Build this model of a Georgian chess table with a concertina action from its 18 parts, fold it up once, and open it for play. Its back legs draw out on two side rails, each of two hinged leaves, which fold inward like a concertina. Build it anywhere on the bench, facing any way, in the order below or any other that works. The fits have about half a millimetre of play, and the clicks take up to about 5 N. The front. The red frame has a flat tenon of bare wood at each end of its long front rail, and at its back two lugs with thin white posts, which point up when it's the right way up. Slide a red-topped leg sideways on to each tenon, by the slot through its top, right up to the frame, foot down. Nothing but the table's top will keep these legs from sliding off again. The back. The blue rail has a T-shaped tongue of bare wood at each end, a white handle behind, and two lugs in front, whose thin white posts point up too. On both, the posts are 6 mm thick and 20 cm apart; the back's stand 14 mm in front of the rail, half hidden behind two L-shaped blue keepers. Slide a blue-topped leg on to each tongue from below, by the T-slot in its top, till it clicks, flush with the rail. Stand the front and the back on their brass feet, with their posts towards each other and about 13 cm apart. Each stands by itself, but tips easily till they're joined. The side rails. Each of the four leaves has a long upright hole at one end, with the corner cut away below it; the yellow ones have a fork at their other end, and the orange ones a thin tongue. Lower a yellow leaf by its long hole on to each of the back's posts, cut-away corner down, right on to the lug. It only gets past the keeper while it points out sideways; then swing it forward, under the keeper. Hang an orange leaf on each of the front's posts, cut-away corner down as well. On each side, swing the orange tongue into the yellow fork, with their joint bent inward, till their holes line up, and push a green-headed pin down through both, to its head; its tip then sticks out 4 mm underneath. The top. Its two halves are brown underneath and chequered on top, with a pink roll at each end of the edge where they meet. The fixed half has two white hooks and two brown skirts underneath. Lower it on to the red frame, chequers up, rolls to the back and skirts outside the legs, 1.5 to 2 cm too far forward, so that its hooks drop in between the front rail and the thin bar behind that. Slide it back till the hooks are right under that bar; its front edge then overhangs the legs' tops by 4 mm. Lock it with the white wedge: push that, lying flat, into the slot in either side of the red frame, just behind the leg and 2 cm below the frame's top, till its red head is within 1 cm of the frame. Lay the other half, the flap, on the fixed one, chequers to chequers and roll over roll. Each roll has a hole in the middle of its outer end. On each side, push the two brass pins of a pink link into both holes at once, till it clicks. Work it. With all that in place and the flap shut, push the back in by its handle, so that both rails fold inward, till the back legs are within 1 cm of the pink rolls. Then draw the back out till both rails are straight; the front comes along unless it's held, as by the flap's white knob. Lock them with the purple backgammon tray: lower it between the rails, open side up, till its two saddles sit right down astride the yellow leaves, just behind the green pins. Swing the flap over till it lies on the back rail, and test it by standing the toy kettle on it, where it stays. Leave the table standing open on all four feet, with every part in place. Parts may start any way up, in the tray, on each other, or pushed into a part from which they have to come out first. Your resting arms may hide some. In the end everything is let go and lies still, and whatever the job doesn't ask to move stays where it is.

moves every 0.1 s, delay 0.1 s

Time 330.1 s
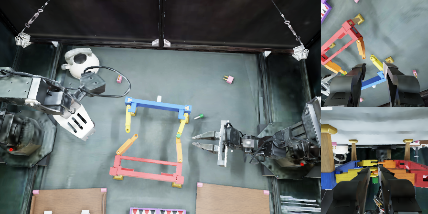C569 R532710301405527516484499401011 L454666299521598497430517570029

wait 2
L514503505502507500495
L527506510503515499495
L524503509503512498500
L527502511502512497500
L532504513503516497500
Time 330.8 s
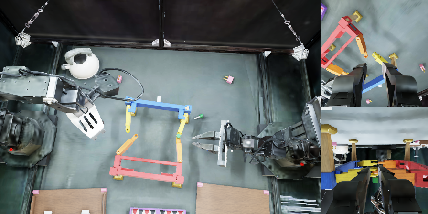C569 R532710301405527516484499401011 L461669302520598497440515578025

L530503513503514497500
L530503515503514496500
L533505516504516496500
L530504516503514496500
L530506517503514496500
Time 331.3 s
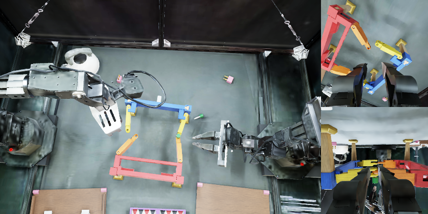C569 R532710301405527516484499401011 L473675308520598497460511591025

L532507519504516496500
L530507518504514496500
L529507520504514496500
L530509521504515496500
L529508521503514495500
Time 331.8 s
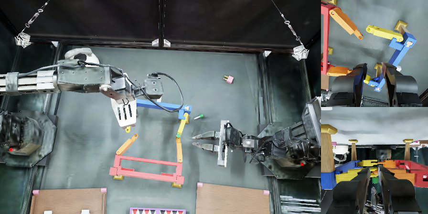C569 R532710301405527516484499401011 L484682316521598497481507598025

L528509522503514495500
L528510524504515495500
L527510523504515496500
L525512521504512496500
L522513517503510496500
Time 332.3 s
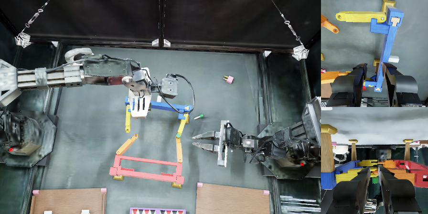C569 R532710301405527516484499401011 L495691326522597497504502600025

L520511513503508495500
L517507510502506495500
L513505506502504496500
L510503503501502497500
L509501500500501497500
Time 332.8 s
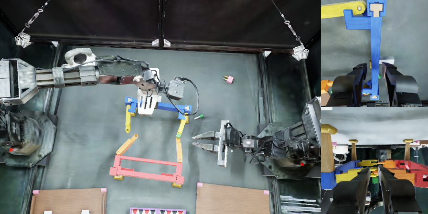C569 R532710301405527516484499401011 L500700330523597498513499599025

L508499500501501497500
L506496499501501497500
L506495499500501497500
L506497498500501497500
L505500498
